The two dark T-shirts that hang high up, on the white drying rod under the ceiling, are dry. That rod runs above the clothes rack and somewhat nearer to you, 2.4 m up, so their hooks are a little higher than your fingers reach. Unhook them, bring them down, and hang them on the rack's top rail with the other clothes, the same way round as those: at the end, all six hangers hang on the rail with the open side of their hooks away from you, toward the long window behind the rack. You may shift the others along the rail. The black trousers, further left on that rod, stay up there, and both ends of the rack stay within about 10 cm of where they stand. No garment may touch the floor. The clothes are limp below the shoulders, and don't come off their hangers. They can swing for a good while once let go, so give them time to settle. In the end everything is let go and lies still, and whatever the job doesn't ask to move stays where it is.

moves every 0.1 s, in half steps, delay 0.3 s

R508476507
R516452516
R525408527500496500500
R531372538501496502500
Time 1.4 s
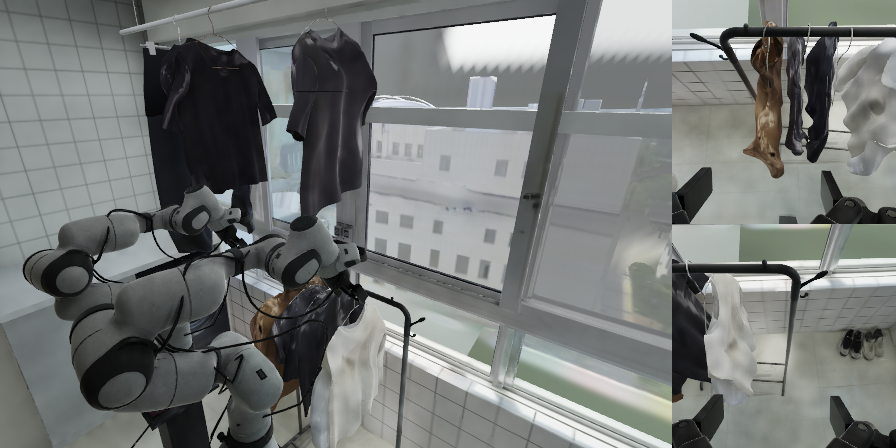C521 R512647475536586536574496433088e397606376 L404655573533588533576496435088e317606450

R523340540504494500500
R514322540506494499500
R497312534510494497500
R483310526512494493500
R464310514516496491500
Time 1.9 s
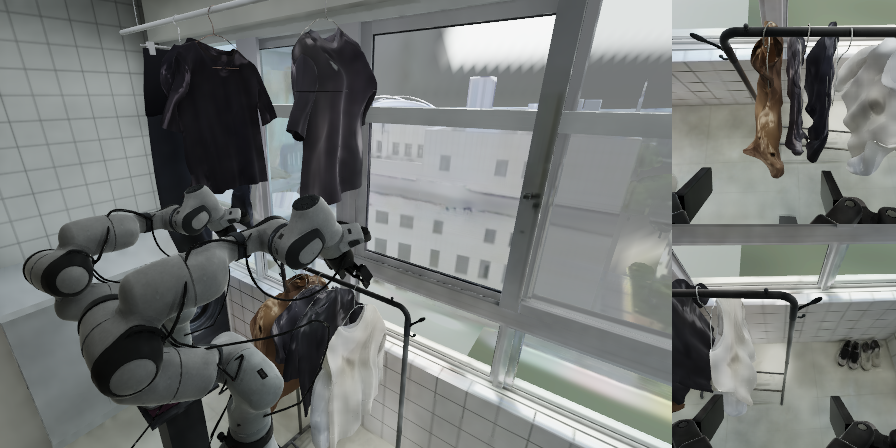C521 R516626480539583539575496434088e401602378 L404655573533588533576496435088e317606450

R452312505519496489500
R438316492523498487500
R428320484526498485500
R418326473528498481500
R410330469530498480500
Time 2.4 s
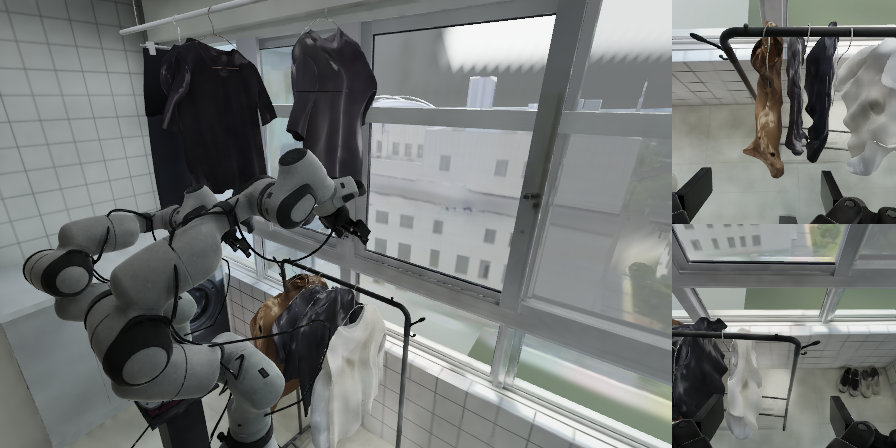C521 R512592482545575549576497436088e404600378 L404655573533588533576496435088e317606450

R403336468532498479500
R399338468535498480500
R396340477538496478500
R398340483539496475500
R397340497542496473500
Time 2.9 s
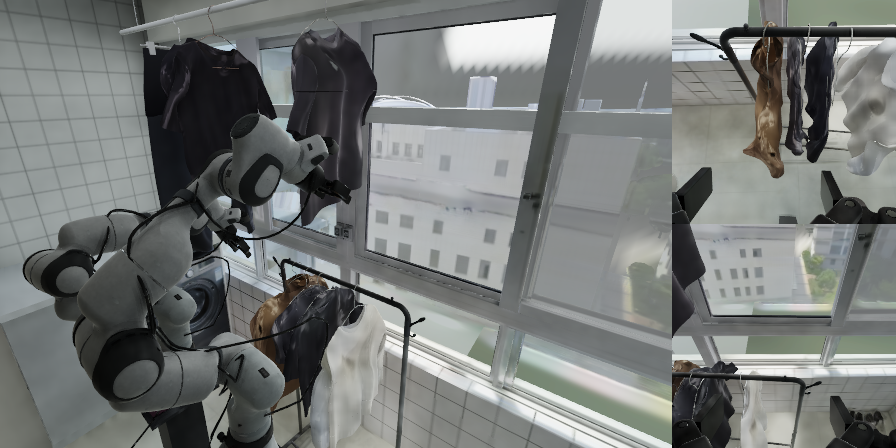C521 R499563478553558561576498436088e400605375 L404655573533588533576496435088e317606450

R398340508544498472500
R399340526544498472500
R401342536544498472500
R407344551544498472500
R414346563544498472500
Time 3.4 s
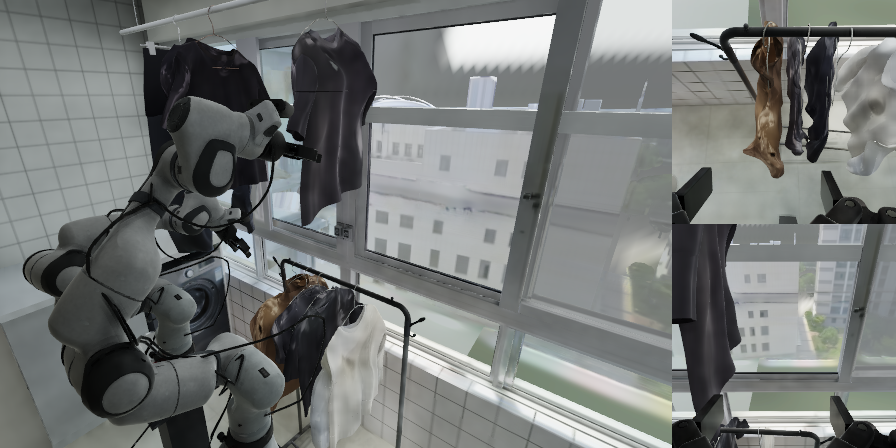C521 R479531475560527575578501437088e396611373 L404655573533588533576496435088e317606450

R423346579542500473500
R432346590541500474500
R447352600535500477500
R458358603533500481500
R478378591524500486500
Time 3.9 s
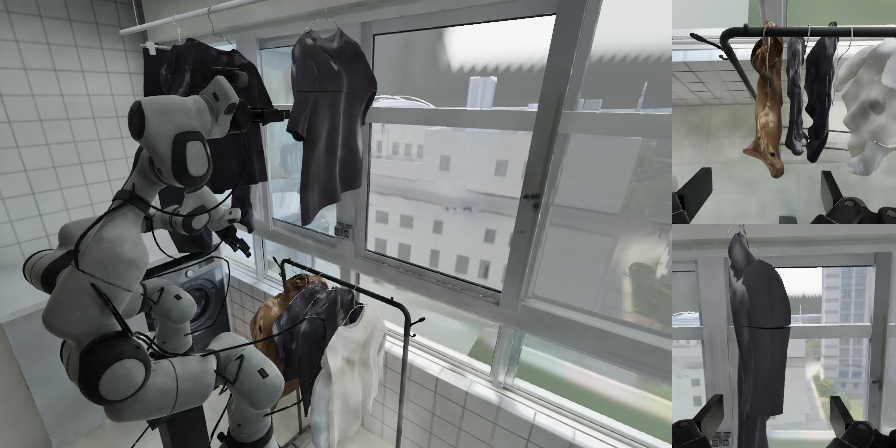C521 R460504486560493580580503440088e393609379 L404655573533588533576496435088e317606450

R495396579520500491500
R504426551513500495500
R504450528508498498500
R500468512
R495476503
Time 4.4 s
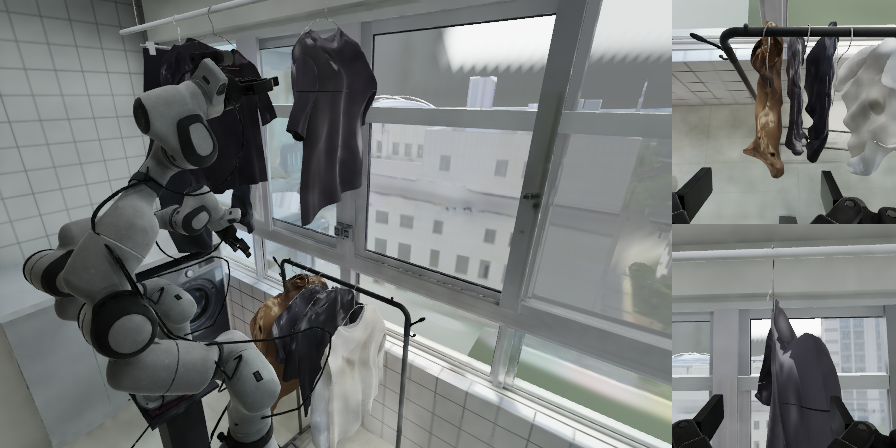C521 R455486502559476577580503440088e392601391 L404655573533588533576496435088e317606450

R494482501
R497486502
R499490503
R502492503
R502496503
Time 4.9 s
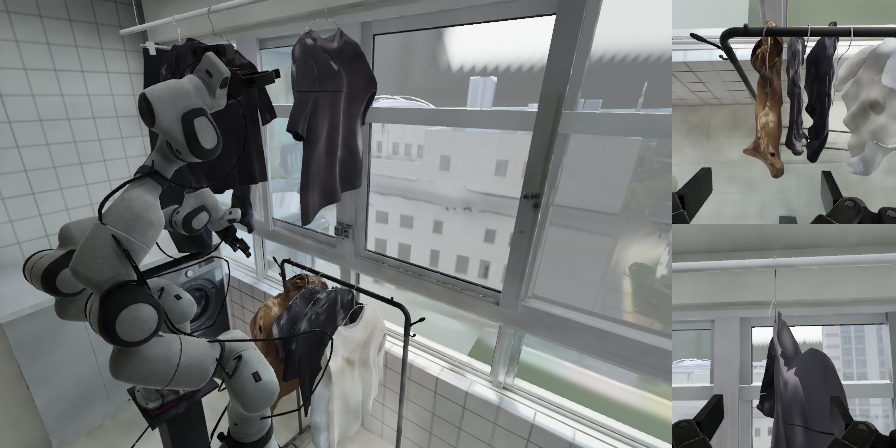C521 R455483503558474577580504441088e394598394 L404655573533588533576496435088e317606450

R502498503
hold
hold
hold
hold
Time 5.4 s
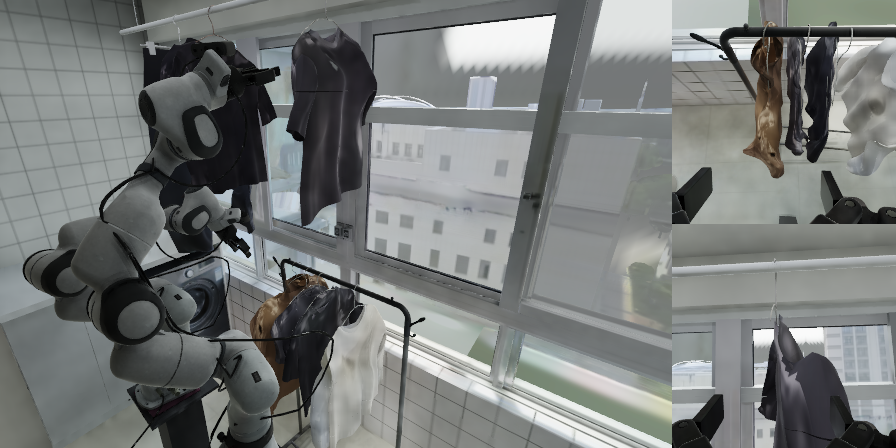C521 R455481503558474577581505441088e394597395 L404655573533588533576496435088e317606450

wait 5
R512492514502500499500
R525482527503498498500
R539470547505496497500
R549458562506496494500
R557450571506494494500
R557446575506494494500
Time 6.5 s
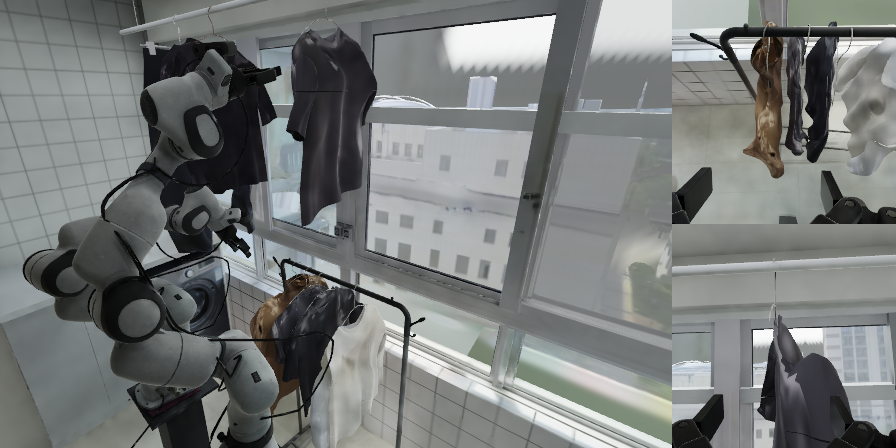C521 R456481504558474577581505441088e395596396 L404655573533588533576496435088e317606450

R555446575506496494500
R550448575503496494500
R545452574503498494500
R542454573501498495500
R535458565
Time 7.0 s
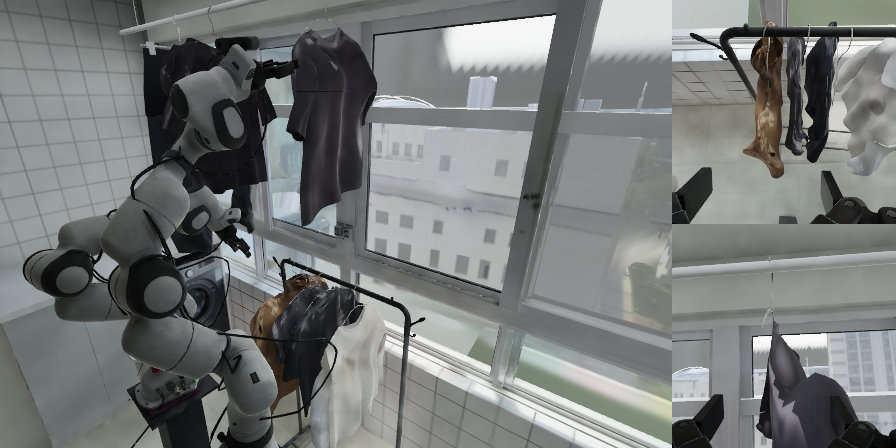C521 R468475517556471577582506443088e404589405 L404655573533588533576496435088e317606450

R530460556
R525462548
R522466543
R513474531
R505480520
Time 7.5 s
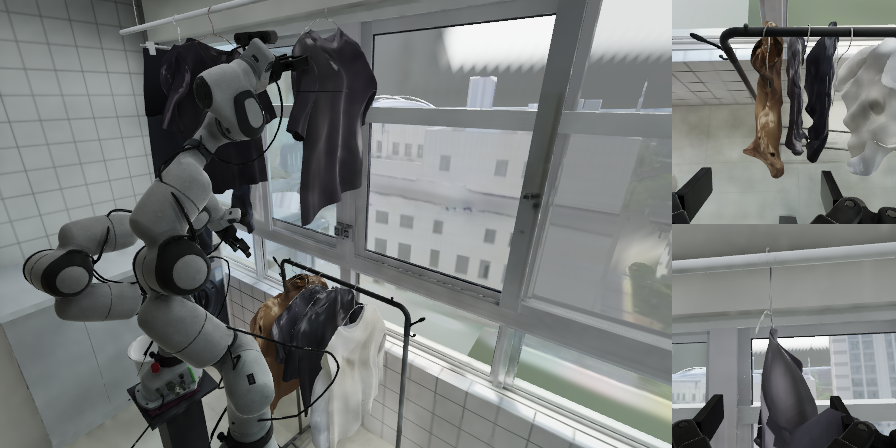C521 R475470528555471578582505444088e412583415 L404655573533588533576496435088e317606450

R497486511
R492488507
R491492505
R494494506
R497498506
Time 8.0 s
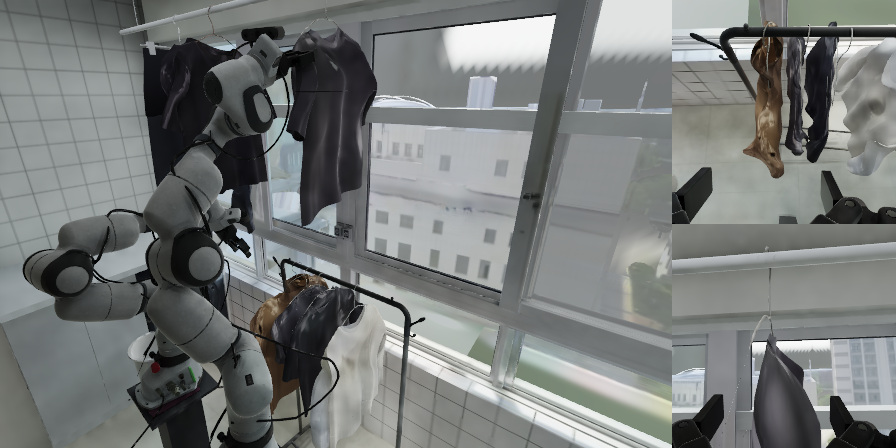C521 R478468531555470578583505444088e416582419 L404655573533588533576496435088e317606450

R500498504
hold
hold
hold
hold
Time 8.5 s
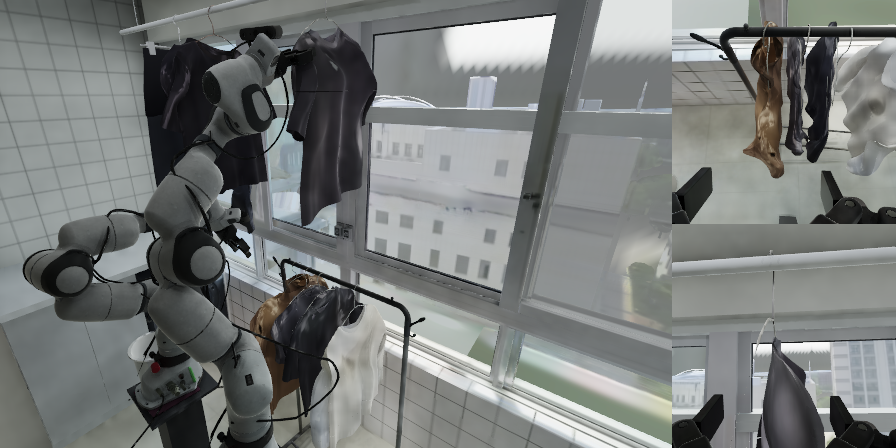C521 R477467532555469578582504444088e416582419 L404655573533588533576496435088e317606450

hold
hold
R500502500500500500460
R500502500500500500460
R500502500500500500460
R500502500500500500460
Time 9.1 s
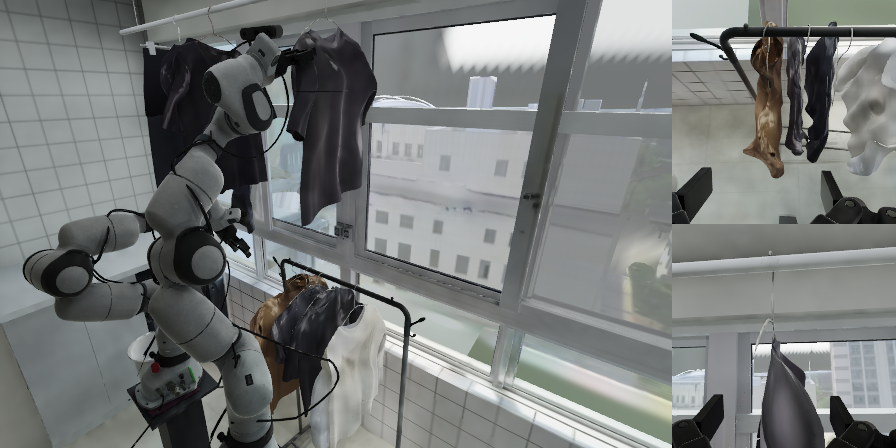C521 R477467532555469578582504444086e417581419 L404655573533588533576496435088e317606450

R500502500500500500460
R500502500500500500460
R500502500500500500460
R500502500500500500462
R500502500500500500472
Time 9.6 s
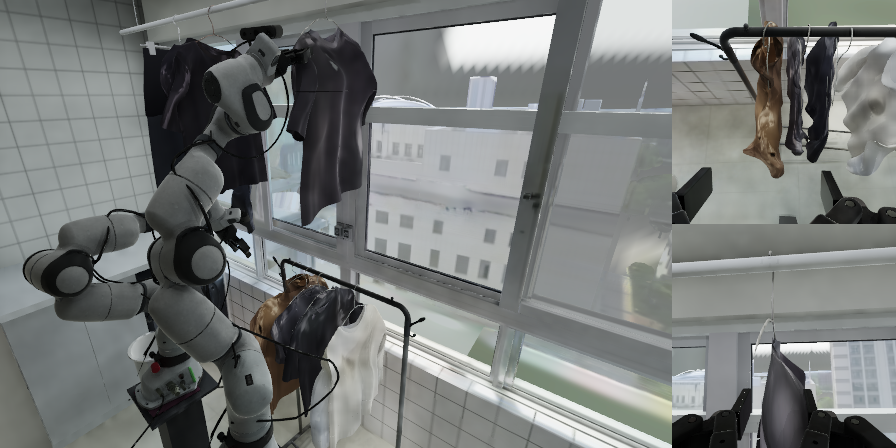C521 R477467532555469578582504444038e417581419 L404655573533588533576496435088e317606450

R500502500500500500481
R500502500500500500486
R500502500500500500487
R500502500500500500487
hold
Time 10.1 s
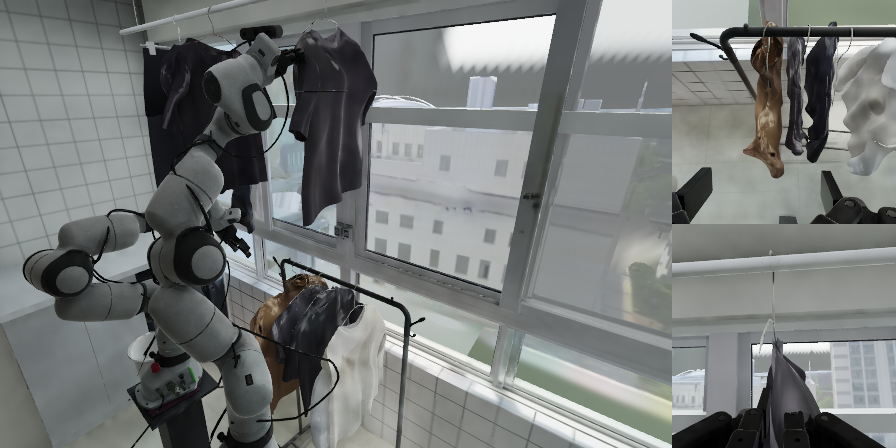C521 R477467532555469578583504444013e417581419 L404655573533588533576496435088e317606450

hold
hold
hold
hold
hold
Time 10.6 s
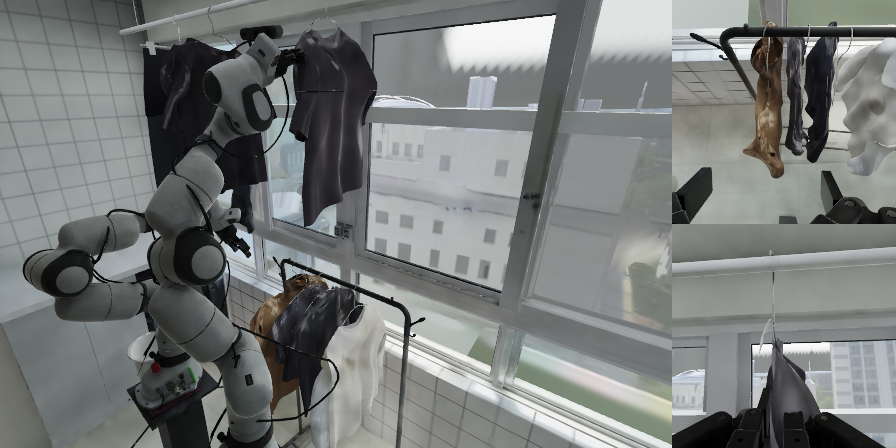C521 R477467532555469578583504444013e417581419 L404655573533588533576496435088e317606450

hold
hold
R507486508503500498490 L500500500500500500460
R512472516507500496490 L500500500500500500460
R519456526509500492490 L500500500500500500460
R524440530511500491490 L500500500500500500463
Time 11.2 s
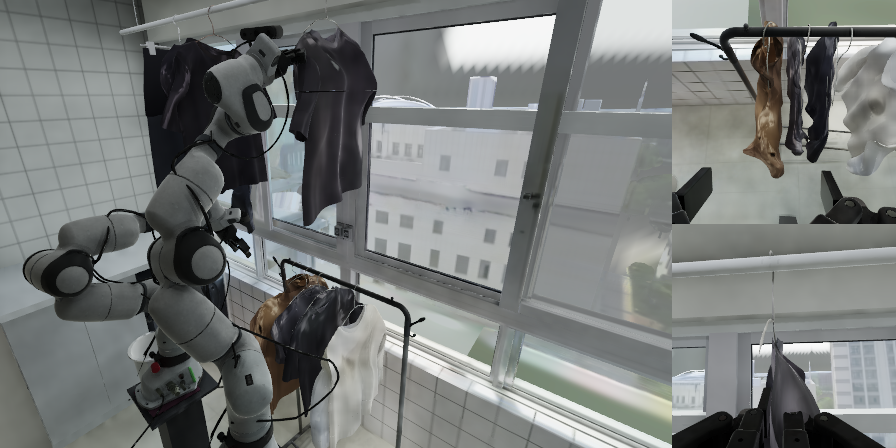C521 R477467532555469578583504444012e417581420 L404655573533588533576496435086e317606450

R530432531513498490490 L500500500500500500472
R534430531514498492490 L500500500500500500481
R542440533511496496490 L500500500500500500490
R549452537510496497490
R549458534508496498490
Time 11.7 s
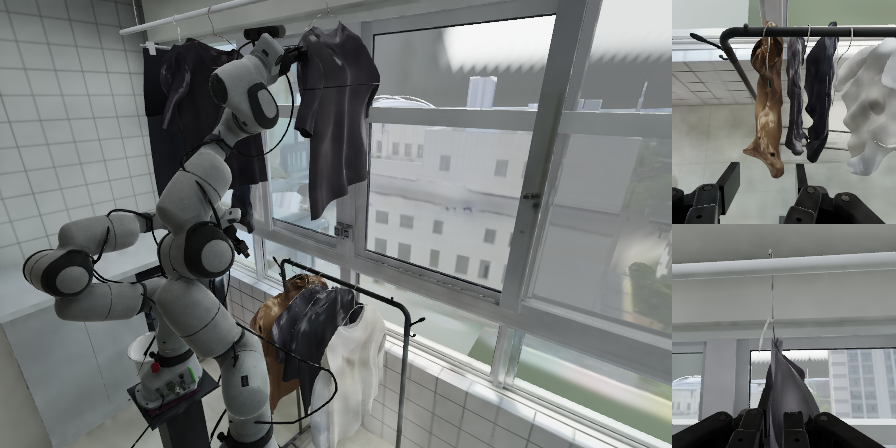C521 R479463538555464576582503443012e422580427 L404655573533588533576496435040e317606450

R546460529508496498490
R542464522508496498490
R541470515507496500490
R537488504507498500490
R531504494505498501490
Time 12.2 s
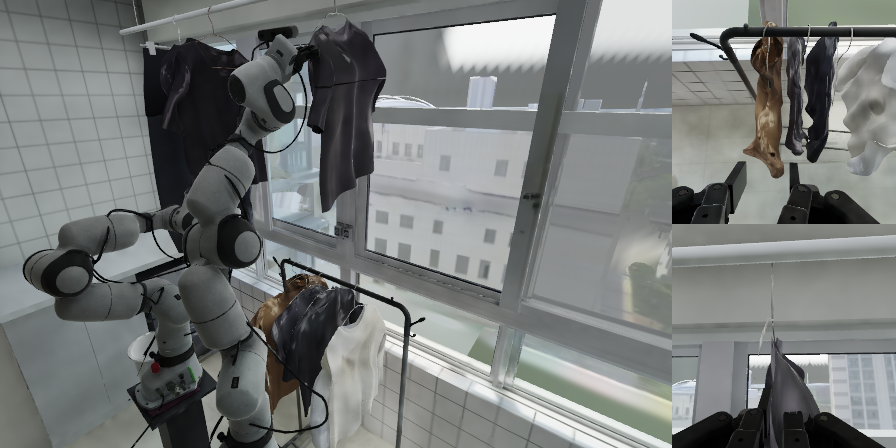C521 R486462549554463576582502443012e432580435 L404655573533588533576496435039e317606450

R518524483
R503546485
R492562482502500499490
R488570475
R487574469500504500490 L501494497502502499500
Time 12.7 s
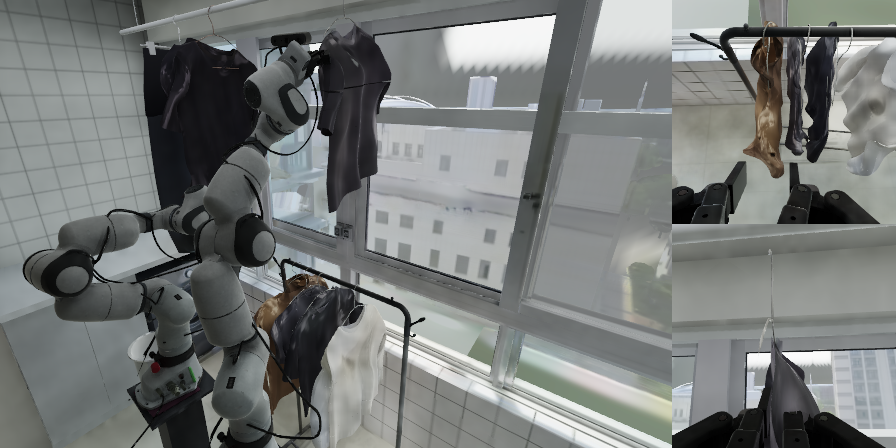C521 R494467554552463576583504445012e436580436 L404655573533588533576496435039e317606450

R488574463 L503490494502506496500
R483572450500502500490 L510466481508518491500
R477570437500500500490 L518442467514530485500
R471578413502492499490 L526416448518544478500
R464584394502484499490 L531398434517552474500
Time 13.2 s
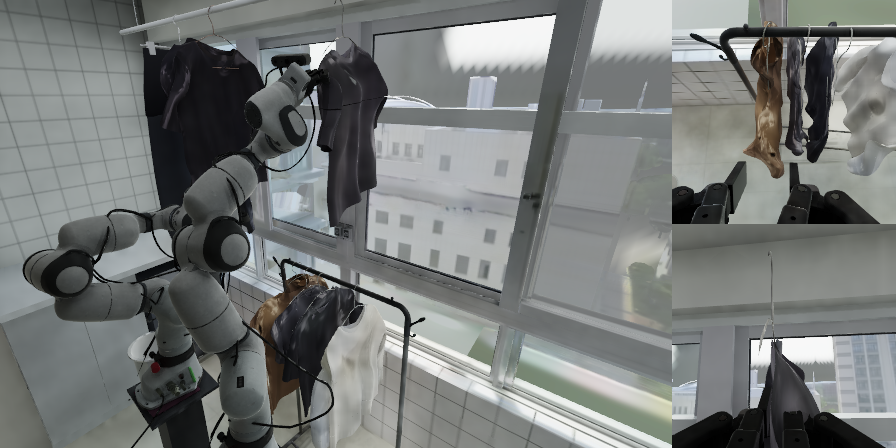C521 R492481553552464577584504445012e425580427 L404655573533588534575497434039e315608450

R465592384500476500490 L533390421513558474500
R475580401500478500490 L523418436508546482500
R478586402498474501490 L522418434504548484500
R481566428498478501490 L516448452501534490500
R478584422497466499490 L520434447501540490500
